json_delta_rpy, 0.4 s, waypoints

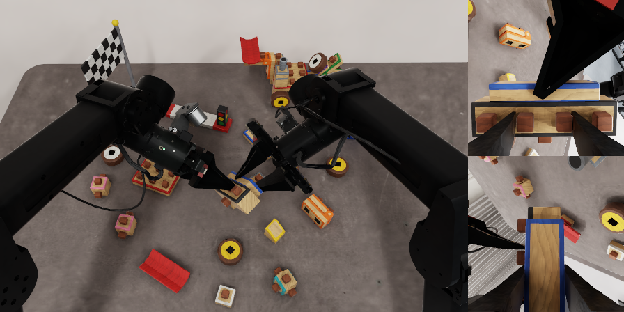R 349 -42 170, -24 78 -58, -42 -62 -66, 31. L 342 -2 180, -23 -79 -56, -65 -31 70, 45. Camera 19 -5 714, 58 -3 -81, -4 -100 0

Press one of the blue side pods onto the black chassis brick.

{"right": {"position": {"x": -2.0, "y": 1.4, "z": -0.8}, "rotation": {"roll": -0.1, "pitch": 0.7, "yaw": 0.1}, "grip": 0.56}, "left": {"position": {"x": 1.2, "y": -0.4, "z": 0.7}, "rotation": {"roll": 0.0, "pitch": -0.1, "yaw": 0.0}, "grip": 0.37}}
